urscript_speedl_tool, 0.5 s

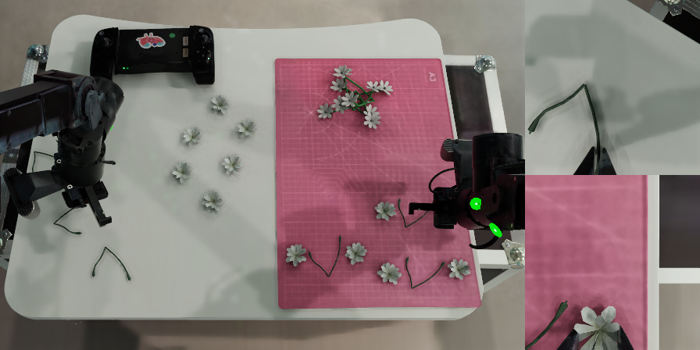R 308 830 323, 1 95 31, 100 0 -4, 23. L -277 832 337, -29 94 -18, -49 2 87, 3. Camera 845, 1 91 42, 100 -1 0

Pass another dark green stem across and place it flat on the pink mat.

speedl(in_tool([-0.001, -0.001, 0.001, 0.00, -0.01, -0.01]), a=5) # right
rq_move(156) # right
speedl(in_tool([0.000, 0.001, 0.000, 0.00, -0.01, 0.01]), a=5) # left
rq_move(255) # left
